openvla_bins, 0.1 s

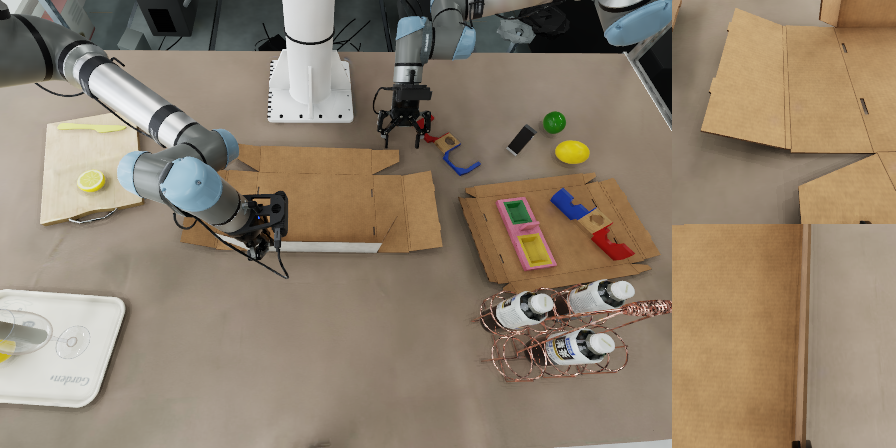R -155 42 779, 20 36 91, 4 93 -37, 4. L 189 -219 969, -2 92 39, -100 0 -5, 87. Camera 799, 5 -43 -90

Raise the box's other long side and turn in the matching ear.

128 128 128 128 128 128 0 123 127 132 135 128 129 254
